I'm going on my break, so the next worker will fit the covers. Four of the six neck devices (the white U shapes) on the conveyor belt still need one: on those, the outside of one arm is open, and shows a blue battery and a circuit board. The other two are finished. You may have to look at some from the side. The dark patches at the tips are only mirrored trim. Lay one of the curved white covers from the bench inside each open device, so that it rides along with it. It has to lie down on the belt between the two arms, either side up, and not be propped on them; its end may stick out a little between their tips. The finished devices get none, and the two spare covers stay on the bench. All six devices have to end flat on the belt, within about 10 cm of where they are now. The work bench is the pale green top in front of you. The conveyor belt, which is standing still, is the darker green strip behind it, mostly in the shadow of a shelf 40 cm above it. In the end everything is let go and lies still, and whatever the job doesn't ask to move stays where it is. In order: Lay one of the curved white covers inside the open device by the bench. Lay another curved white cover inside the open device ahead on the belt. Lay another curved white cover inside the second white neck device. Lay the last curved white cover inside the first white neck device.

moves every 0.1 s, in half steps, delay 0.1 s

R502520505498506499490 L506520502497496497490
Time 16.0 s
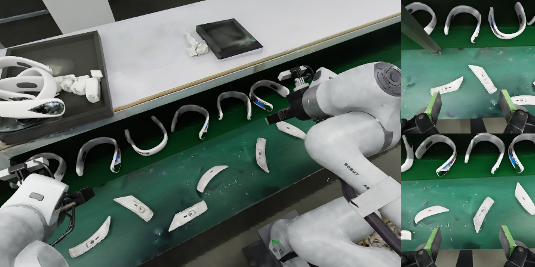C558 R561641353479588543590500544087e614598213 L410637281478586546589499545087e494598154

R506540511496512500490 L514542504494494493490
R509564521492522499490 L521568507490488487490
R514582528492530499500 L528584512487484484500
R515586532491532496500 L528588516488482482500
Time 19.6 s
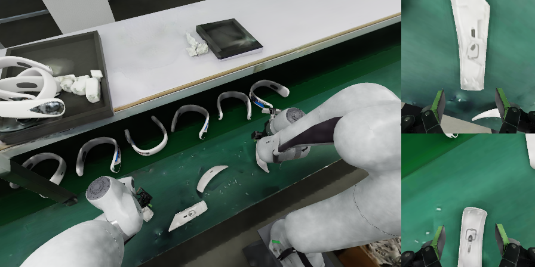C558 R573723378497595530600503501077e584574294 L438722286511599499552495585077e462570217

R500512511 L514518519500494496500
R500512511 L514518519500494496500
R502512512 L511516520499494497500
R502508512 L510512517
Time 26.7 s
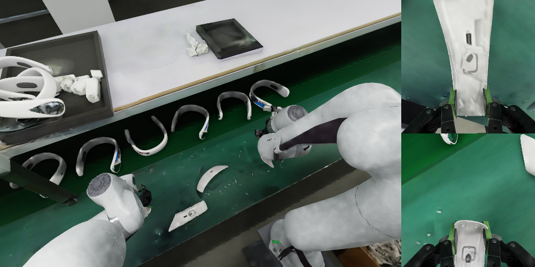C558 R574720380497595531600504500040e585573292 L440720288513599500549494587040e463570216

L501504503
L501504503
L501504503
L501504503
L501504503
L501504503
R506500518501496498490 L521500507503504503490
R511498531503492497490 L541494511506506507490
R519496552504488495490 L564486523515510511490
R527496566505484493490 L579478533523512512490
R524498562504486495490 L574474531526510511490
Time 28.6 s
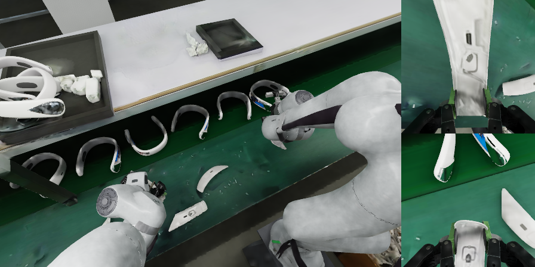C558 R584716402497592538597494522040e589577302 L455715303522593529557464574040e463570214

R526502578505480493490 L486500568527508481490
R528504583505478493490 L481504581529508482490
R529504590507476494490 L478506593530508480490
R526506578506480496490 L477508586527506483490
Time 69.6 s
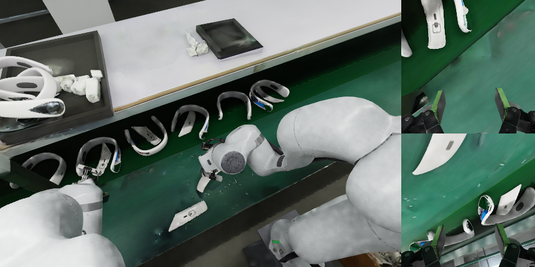C558 R512708358491582557404477517077e577571279 L387716307496592539597512481077e448575232

done
